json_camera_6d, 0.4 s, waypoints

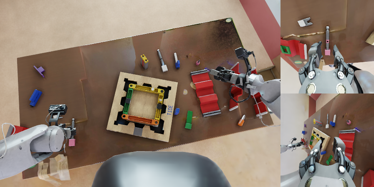R 321 -94 897, -67 -36 65, 70 -3 71, 37. L -323 168 937, -2 4 100, 100 -4 2, 35. Camera 1005, 0 -28 -96
{"right": {"position": [0.321, -0.094, 0.897], "rotation": [0.237, -0.933, -0.270, 0.702, -0.028, 0.712], "gripper": 0.037}, "left": {"position": [-0.323, 0.168, 0.937], "rotation": [-0.037, -0.999, 0.040, 0.999, -0.037, 0.017], "gripper": 0.035}}

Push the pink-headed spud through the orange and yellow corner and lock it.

{"right": {"position": [0.321, -0.094, 0.898], "rotation": [0.238, -0.933, -0.269, 0.701, -0.027, 0.713], "gripper": 0.038}, "left": {"position": [-0.325, 0.172, 0.983], "rotation": [-0.039, -0.998, 0.047, 0.999, -0.038, 0.020], "gripper": 0.028}}
